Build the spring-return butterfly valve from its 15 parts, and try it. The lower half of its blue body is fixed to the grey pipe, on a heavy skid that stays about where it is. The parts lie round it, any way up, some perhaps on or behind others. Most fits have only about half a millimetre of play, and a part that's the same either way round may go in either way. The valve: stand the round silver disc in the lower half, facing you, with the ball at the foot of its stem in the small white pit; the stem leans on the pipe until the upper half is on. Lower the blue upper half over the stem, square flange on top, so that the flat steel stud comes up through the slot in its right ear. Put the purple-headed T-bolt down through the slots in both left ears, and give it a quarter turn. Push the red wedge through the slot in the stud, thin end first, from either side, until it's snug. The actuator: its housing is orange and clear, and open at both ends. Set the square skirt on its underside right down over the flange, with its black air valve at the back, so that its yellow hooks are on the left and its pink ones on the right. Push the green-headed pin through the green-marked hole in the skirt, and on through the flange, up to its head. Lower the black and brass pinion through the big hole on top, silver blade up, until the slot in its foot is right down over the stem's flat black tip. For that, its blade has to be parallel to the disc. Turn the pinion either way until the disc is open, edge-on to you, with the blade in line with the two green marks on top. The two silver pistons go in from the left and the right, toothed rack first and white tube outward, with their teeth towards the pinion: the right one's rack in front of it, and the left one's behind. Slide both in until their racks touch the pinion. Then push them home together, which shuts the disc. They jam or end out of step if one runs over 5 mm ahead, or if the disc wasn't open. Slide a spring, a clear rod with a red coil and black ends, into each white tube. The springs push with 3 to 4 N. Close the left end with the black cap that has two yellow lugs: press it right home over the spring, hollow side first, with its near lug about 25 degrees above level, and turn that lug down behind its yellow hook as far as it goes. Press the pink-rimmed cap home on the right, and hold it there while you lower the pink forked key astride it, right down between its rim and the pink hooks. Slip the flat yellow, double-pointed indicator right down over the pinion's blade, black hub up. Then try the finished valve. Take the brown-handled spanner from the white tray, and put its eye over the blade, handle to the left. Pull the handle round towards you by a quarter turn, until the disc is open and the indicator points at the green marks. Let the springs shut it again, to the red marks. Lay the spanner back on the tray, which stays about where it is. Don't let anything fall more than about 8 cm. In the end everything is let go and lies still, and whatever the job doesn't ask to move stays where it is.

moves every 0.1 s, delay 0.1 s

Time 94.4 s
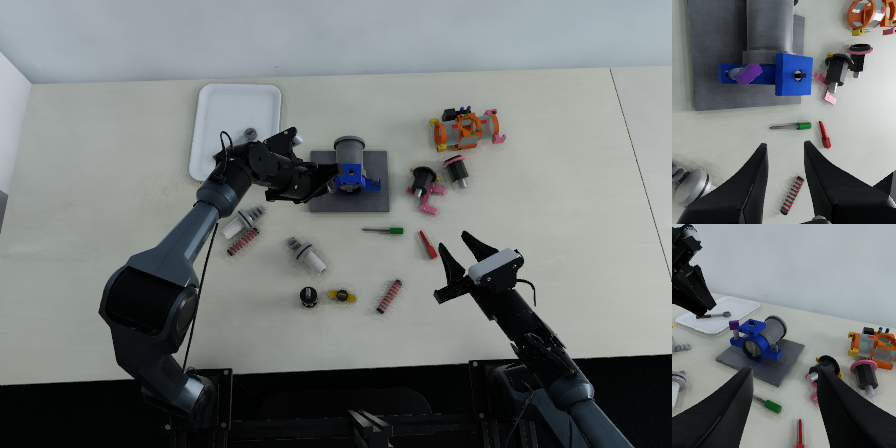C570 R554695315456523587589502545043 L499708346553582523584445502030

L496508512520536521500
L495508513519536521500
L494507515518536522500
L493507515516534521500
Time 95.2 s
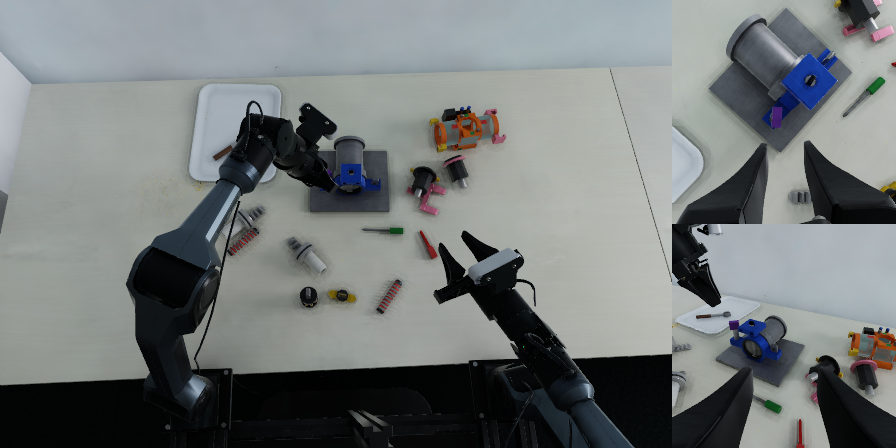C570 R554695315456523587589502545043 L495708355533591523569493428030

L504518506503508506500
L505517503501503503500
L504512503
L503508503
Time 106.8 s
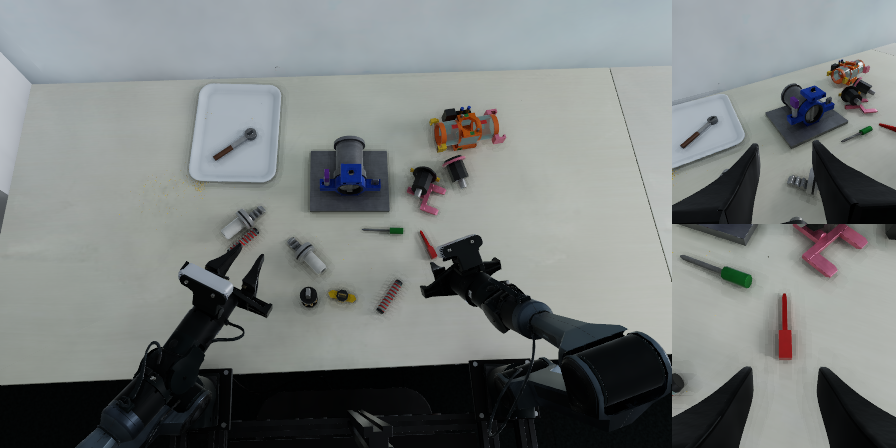C570 R559736316477578558593500536043 L467694309543523587590500456042

L500502500
L500502500
L500502500
hold
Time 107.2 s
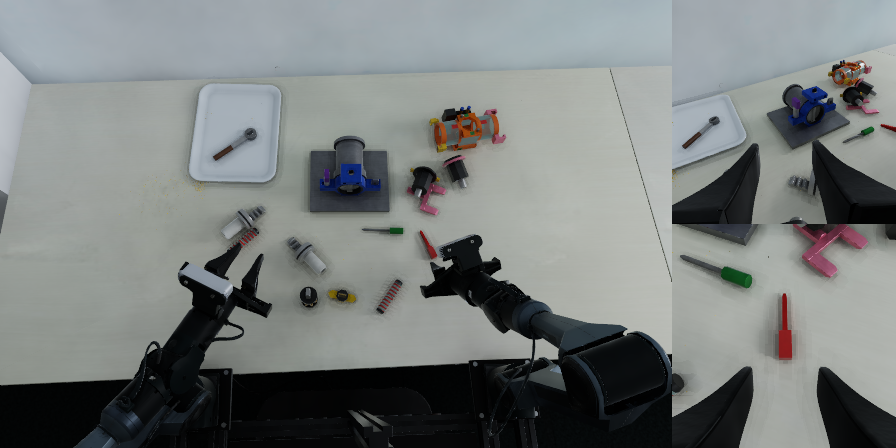C570 R559736316477578558593500536043 L467694309542522588590501456042

hold
hold
hold
hold
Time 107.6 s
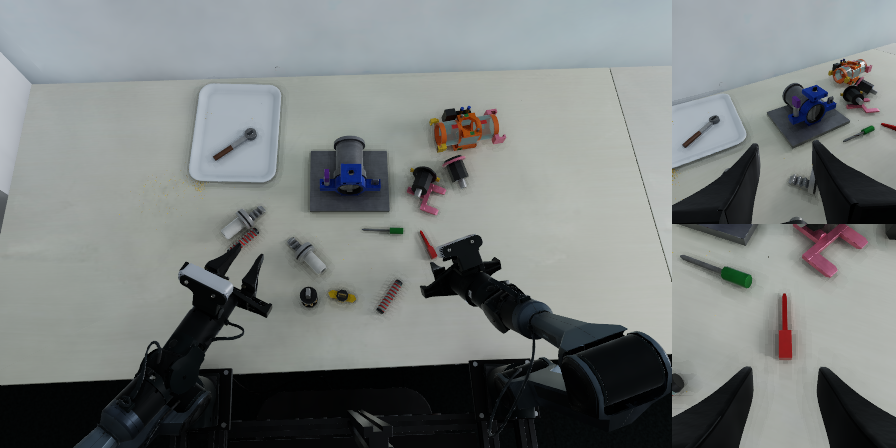C570 R559736316477578558593500536043 L467695309542523588590501456042

R498507508501499500500
R497514514502498501500
R496515516503498501500
R497512515503499501500
R497510513
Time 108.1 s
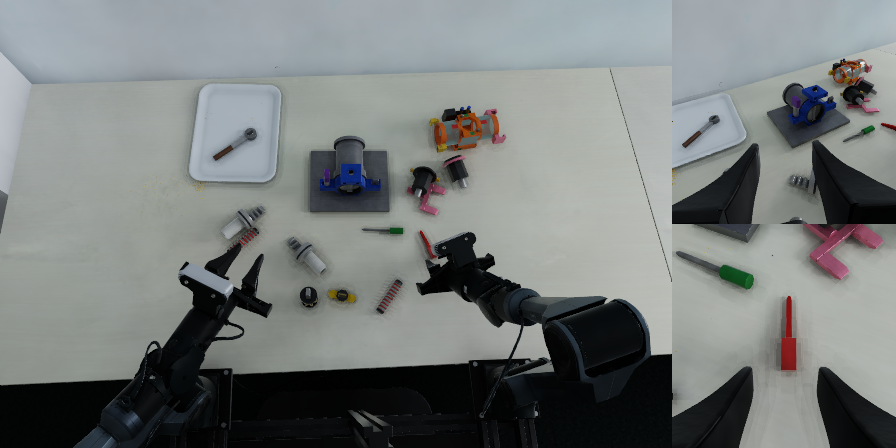C570 R557741320475577558592501539043 L467695309542523588590501456042

R498509510
R499508508
R498507506
R498505506
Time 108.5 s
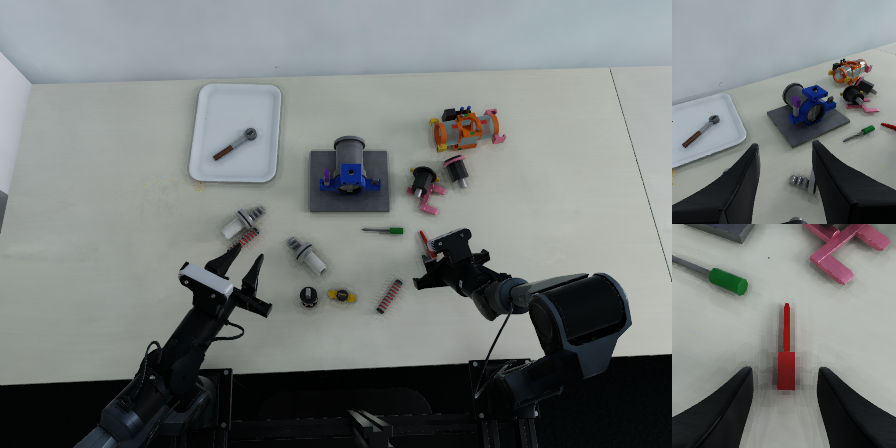C570 R556744323475577559592501539043 L467695309542523588590501456042

R498505506
R498505505
R499505504
R500502502
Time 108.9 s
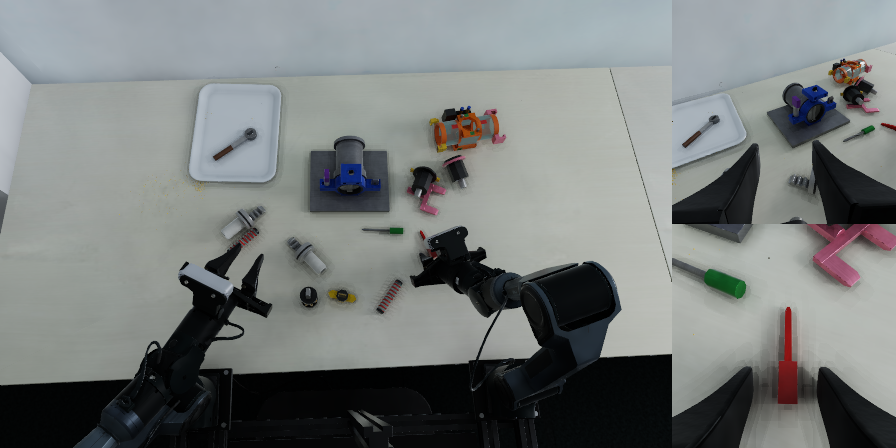C570 R555746325475577559592501539043 L467695309542523588590501456042

hold
hold
hold
R501501500500500500460
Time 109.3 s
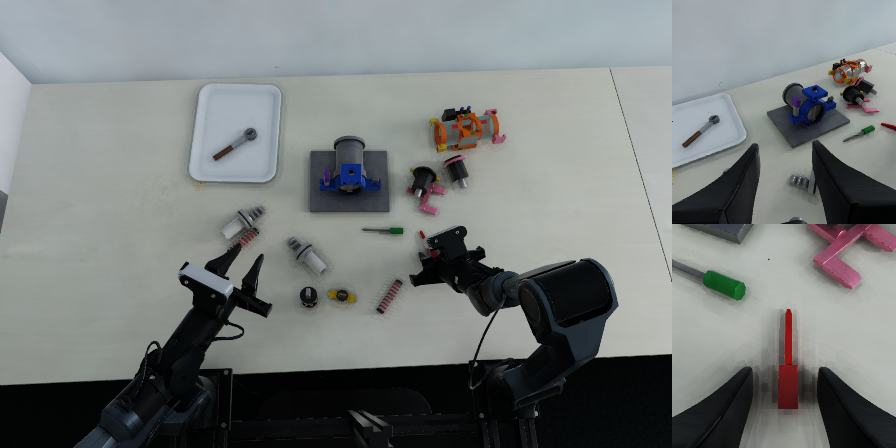C570 R555746325474576559592501539043 L467695309542523588590501456042

R501501500500500500460
R501501500500500500473
R501501499499500499489
R501500499499500499490
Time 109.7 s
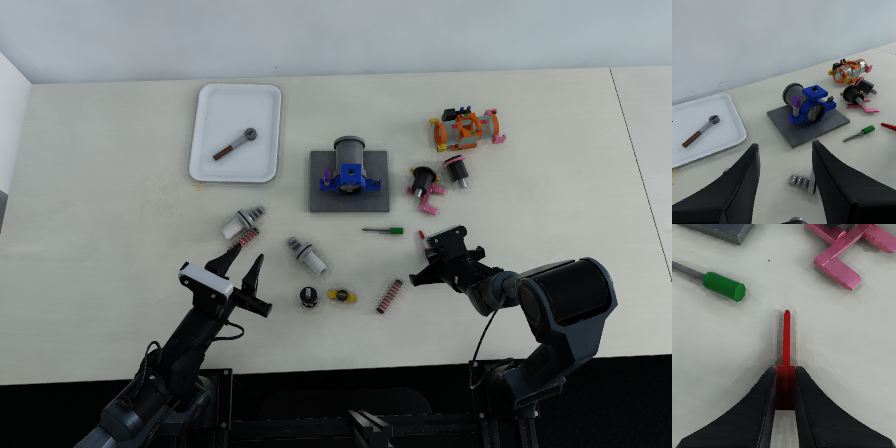C570 R555746325474576560592501539011 L467695309542523588590501456042

R501500499499500500490
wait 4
R501490499
R500479499
R498468497499500501490
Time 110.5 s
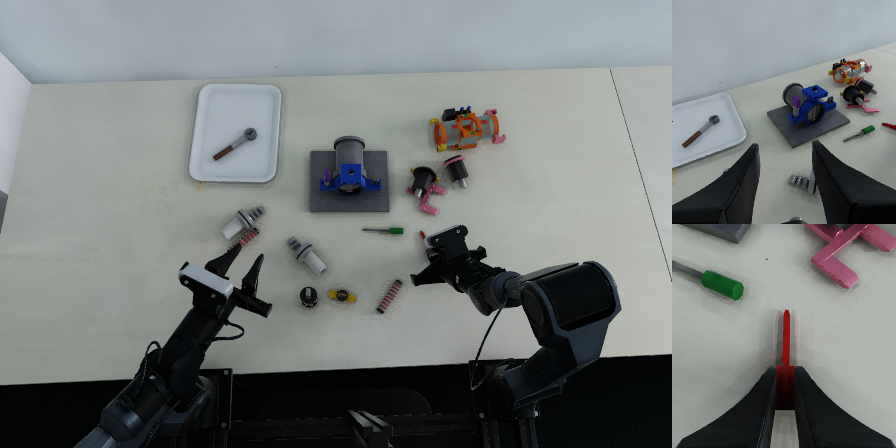C570 R556745325475577559592500539011 L467695309542523588590501456042

R496461496
R488471498495502501490
R480485501490503501490
R472495508489507499490
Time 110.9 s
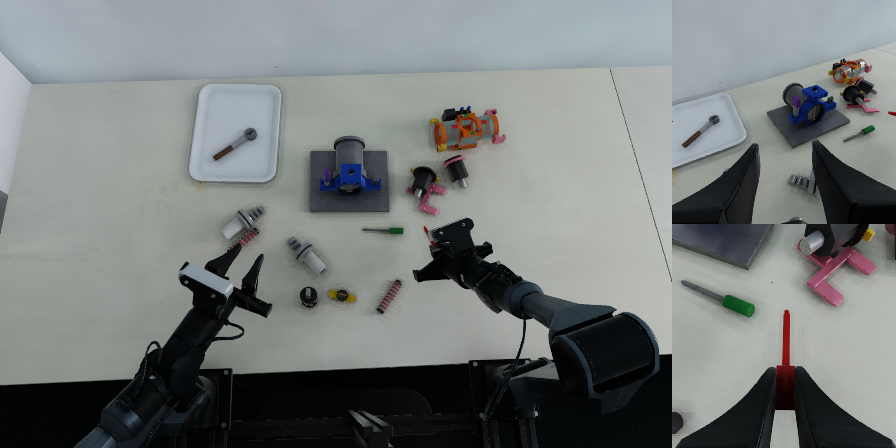C570 R554735324476579556593502537011 L467695309542523588590501456042

R470498514490511497490
R471502514492512496490
R475502514498513497490
R471501519502514495490
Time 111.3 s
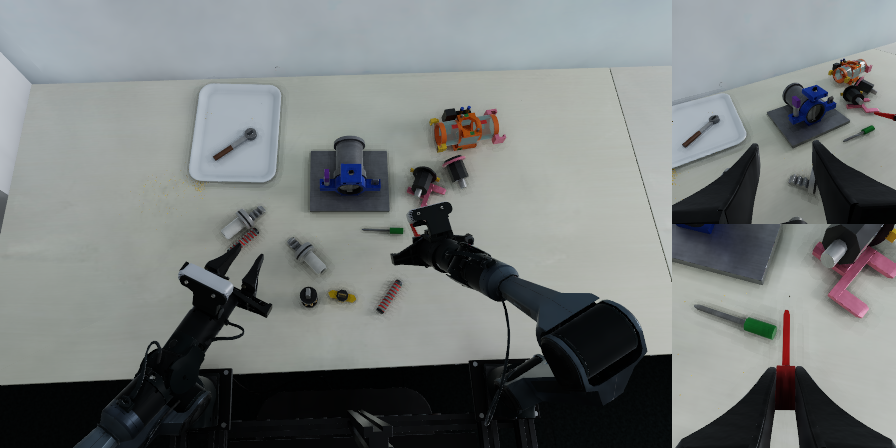C570 R545734328485586549597502526011 L467695309542523588590501456042

R461497524507515498490
R455493527510517499490
R457492525512515502490
R461491523512512503490
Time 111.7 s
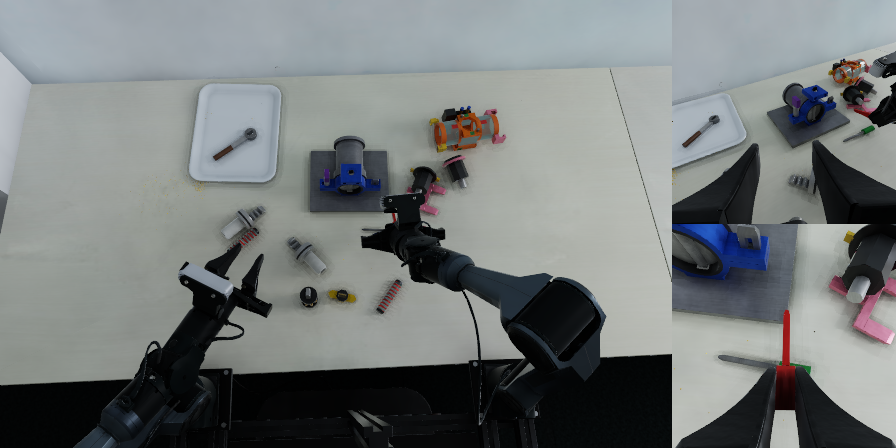C570 R533733336496582557600499509011 L467695309542523588590501456042

R476495521508507502490
R489499521504504501490
R497502514
R500502507
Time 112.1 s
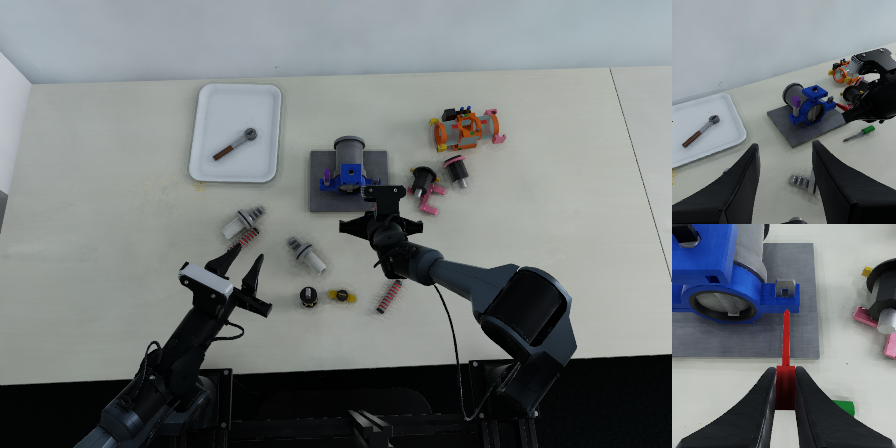C570 R525731343499577564600501500011 L467695309542523588590501456042

R499502502
R498501501
R498501501
R498501501
hold
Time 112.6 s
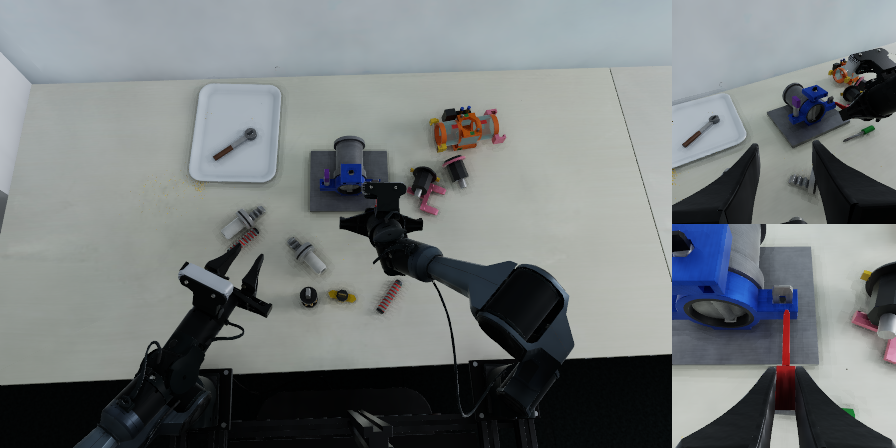C570 R525732344500576564600501499011 L467695309542523588590501456042

hold
hold
hold
R499500501499499500490
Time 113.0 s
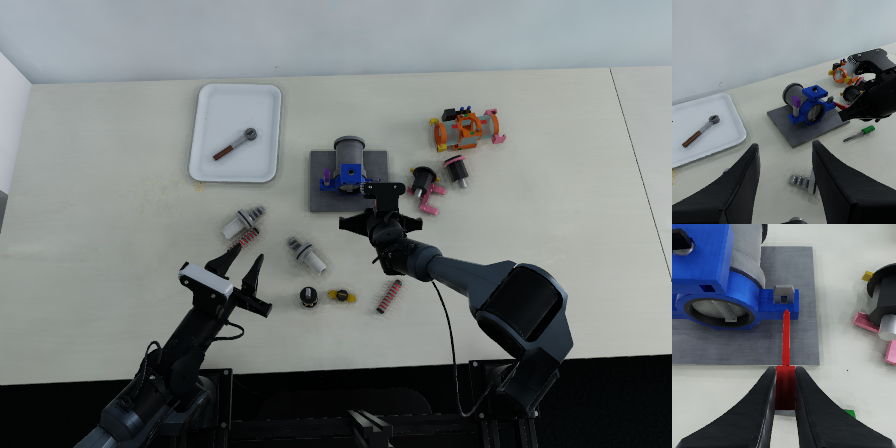C570 R525732344500576564600500500011 L467695309542523588590501456042

R498500503
R499501505
R499504505
R499504504
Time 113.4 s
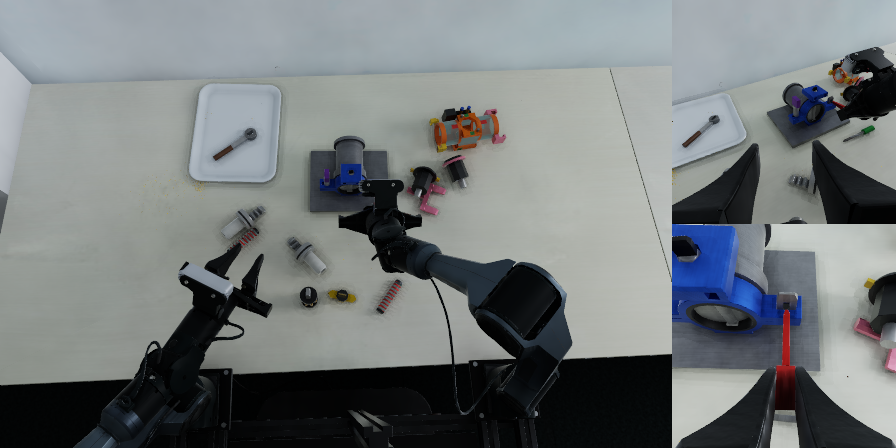C570 R525732345500576565600499501011 L467695309542523588590501456042

R499503504
R498502504
R498501505
R498501503
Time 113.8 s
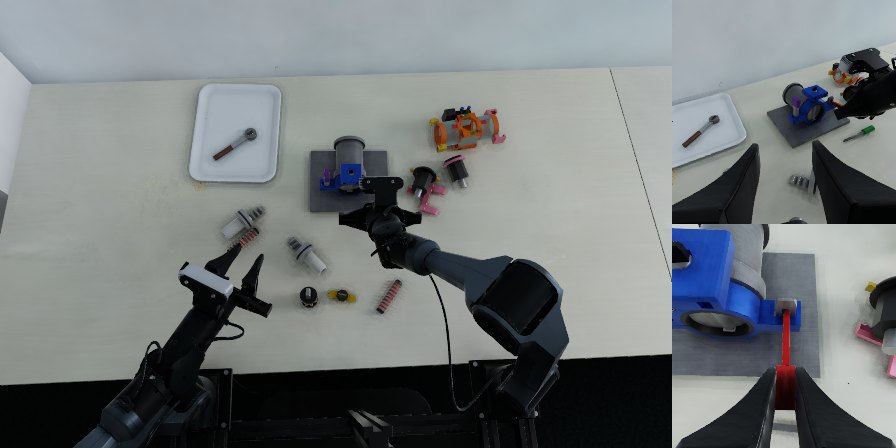C570 R525732347500576565600499501011 L467695309542523588590501456042

hold
R499502499
R499502499
hold
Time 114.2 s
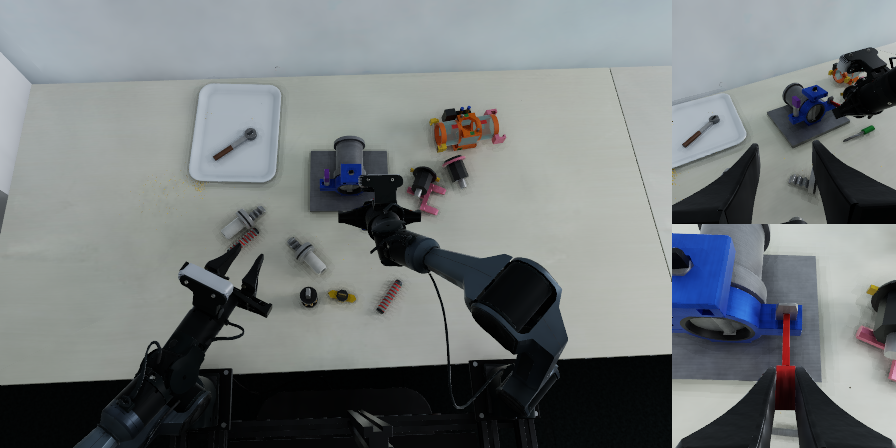C570 R524732348500576564600499501011 L467695309542523588590501456042

hold
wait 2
R500500502
R500500504
R500500506
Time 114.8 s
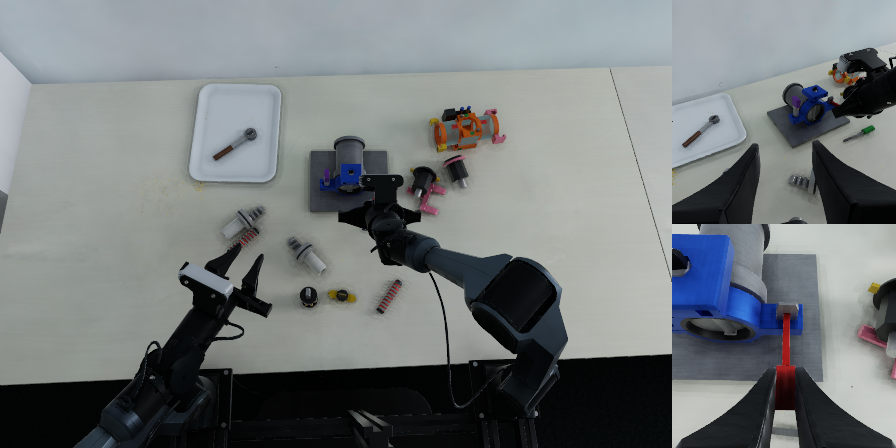C570 R524733348499577564600500501011 L467695309542523588590501456042

R500500506
R500500505
R500500505
R500500504
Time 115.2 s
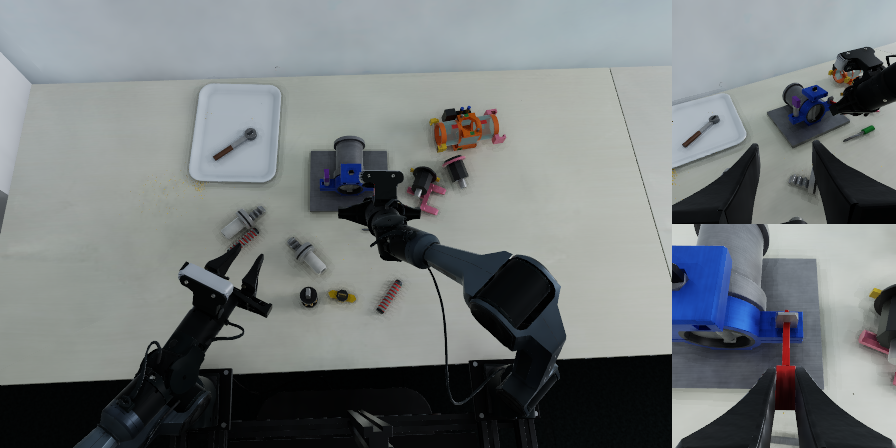C570 R524733350499577564600501500011 L467695309542523588590501456042

R500500504
R500500503
hold
hold
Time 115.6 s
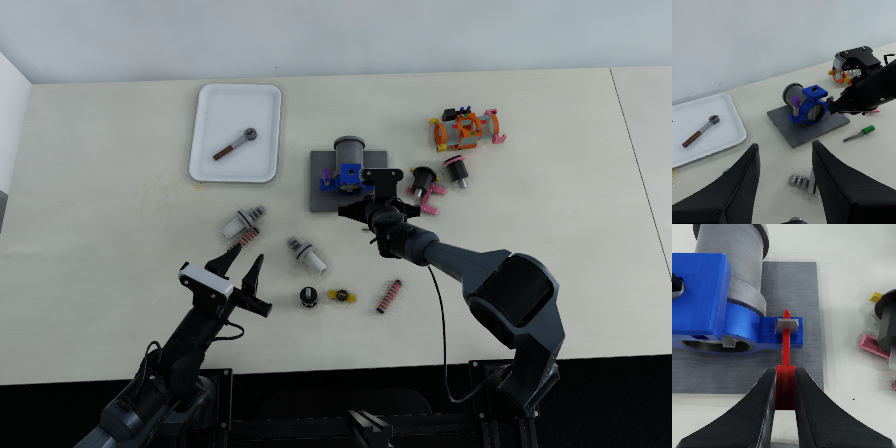C570 R524733351499577564600501500011 L467695309542523588590501456042

hold
hold
R500501502
R500501504
R500500505
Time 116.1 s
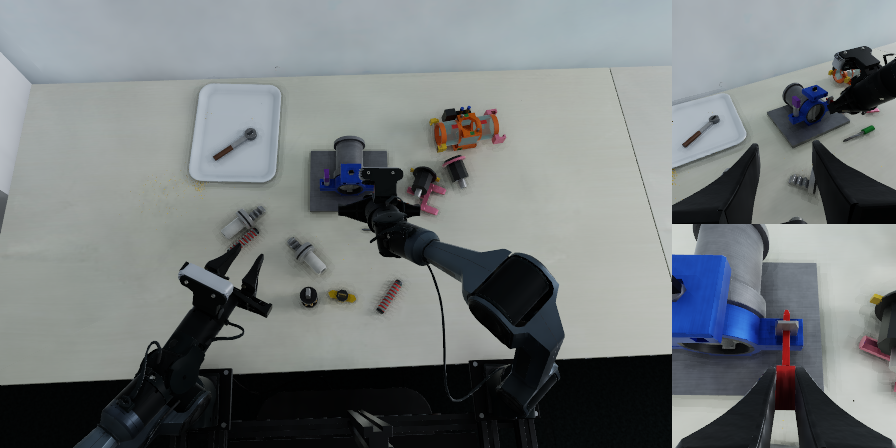C570 R524733351499577564600500501011 L467695309542523588590501456042

R500500506
R500500507
R500500507
R501500507
